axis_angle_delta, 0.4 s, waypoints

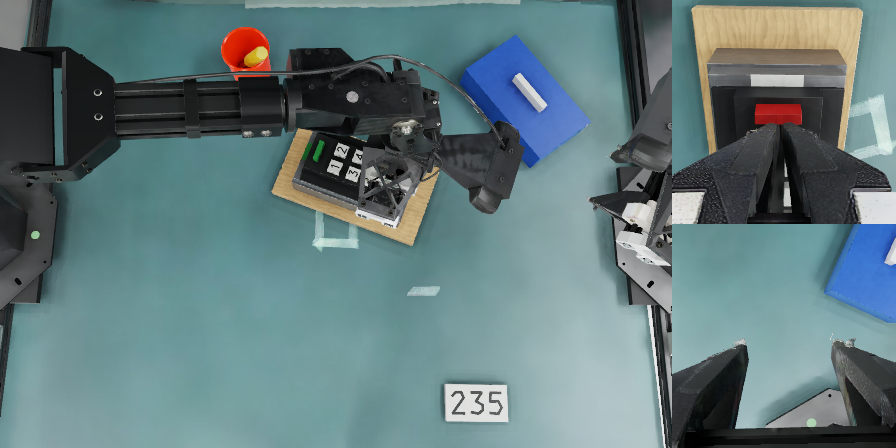R 21 -281 196, 28 38 -88, 88 -48 7, 45. L 56 -73 86, -3 -6 -100, -94 34 1, 0. Camera -149 -7 769, 21 1 -98, 0 -100 -1

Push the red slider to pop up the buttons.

right position: 0.0 0.0 0.0; rotation: 0.14 0.75 -0.64 0.1; gripper: 4.5
left position: 0.7 1.7 3.0; rotation: 0.61 -0.74 -0.27 1.8; gripper: 1.5
